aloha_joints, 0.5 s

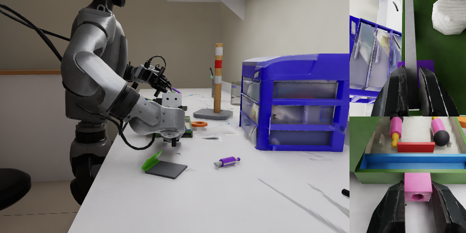R joints -1 -55 25 11 31 -27 60, 174 -134 14, 15 89 -43, 99 -17 0, 22. L joints 7 61 -7 -27 13 -37 -25, 184 48 117, 30 -92 -25, -50 8 -86, 10. Camera 85 -795 208, 14 97 -21, 99 -14 0
[0.115, 1.060, -0.127, -0.472, 0.235, -0.652, -0.440, 0.13, -0.023, -0.965, 0.444, 0.184, 0.535, -0.470, 1.046, 0.27]

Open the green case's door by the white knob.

[0.384, 0.776, 0.178, -0.471, 0.831, -1.076, 0.016, 0.00, -0.023, -0.965, 0.444, 0.185, 0.536, -0.467, 1.045, 0.00]
